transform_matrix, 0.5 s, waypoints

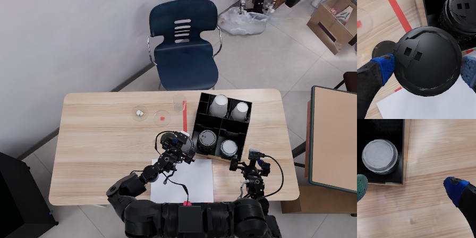R 262 -268 135, 69 -11 -72, -16 -99 0, 94. L 324 19 158, 57 -34 -74, -51 -86 0, 75. Camera -20 46 1293, 38 0 -92, -1 -100 0
right matrix: 0.707 -0.157 0.690 0.262 -0.112 -0.988 -0.110 -0.268 0.698 0.000 -0.716 0.135; gripper: 0.094
left matrix: 0.642 -0.510 0.573 0.324 -0.378 -0.860 -0.342 0.019 0.667 0.003 -0.745 0.158; gripper: 0.075

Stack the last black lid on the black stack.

right matrix: 0.708 -0.157 0.689 0.262 -0.112 -0.988 -0.110 -0.267 0.697 0.000 -0.717 0.135
left matrix: 0.640 -0.517 0.568 0.344 -0.389 -0.856 -0.341 -0.039 0.662 -0.003 -0.749 0.172; gripper: 0.062
